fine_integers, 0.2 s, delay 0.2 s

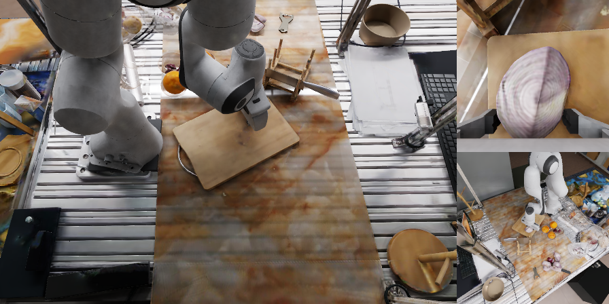R 109 -319 34, 2 2 -100, -88 -47 -3, 75. Camera -375 -280 827, 40 1 -92, 0 -100 -1
10876,-31924,3375,-26744,15969,-97,7527

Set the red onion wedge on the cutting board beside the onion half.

10878,-30720,7946,-26779,15915,-121,7736
